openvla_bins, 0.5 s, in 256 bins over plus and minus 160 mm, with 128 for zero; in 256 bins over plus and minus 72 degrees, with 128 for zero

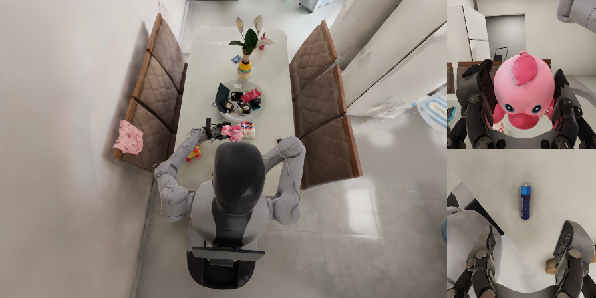R 18 224 1217, -30 25 92, 61 -70 39, 81. L 37 -113 1101, 89 -13 -43, -1 95 -32, 69. Camera 1272, 2 -34 -94

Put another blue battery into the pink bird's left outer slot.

125 138 148 128 128 129 53 128 128 128 128 128 128 59
